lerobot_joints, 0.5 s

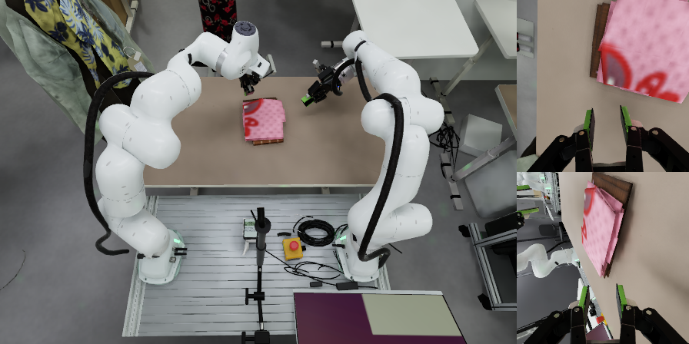R joints 2 34 -2 -89 52 84 -41, 571 -207 102, -40 79 -47, 22 -42 -88, 40. L joints -32 18 2 -92 8 117 35, 587 58 165, 17 3 -99, -92 -36 -17, 39. Camera -258 16 1129, 43 -1 -90, -1 -100 1
{"right_j1.pos": 2.3, "right_j2.pos": 34.2, "right_j3.pos": -1.8, "right_j4.pos": -88.6, "right_j5.pos": 51.7, "right_j6.pos": 83.5, "right_j7.pos": -41.0, "right_grip.pos": 46, "left_j1.pos": -32.5, "left_j2.pos": 18.4, "left_j3.pos": 2.2, "left_j4.pos": -92.4, "left_j5.pos": 8.0, "left_j6.pos": 117.2, "left_j7.pos": 35.2, "left_grip.pos": 45}

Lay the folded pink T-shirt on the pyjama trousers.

{"right_j1.pos": 2.1, "right_j2.pos": 34.1, "right_j3.pos": -1.8, "right_j4.pos": -88.6, "right_j5.pos": 51.4, "right_j6.pos": 83.1, "right_j7.pos": -41.0, "right_grip.pos": 45, "left_j1.pos": -32.5, "left_j2.pos": 16.6, "left_j3.pos": 2.1, "left_j4.pos": -93.2, "left_j5.pos": 7.9, "left_j6.pos": 116.0, "left_j7.pos": 35.4, "left_grip.pos": 45}
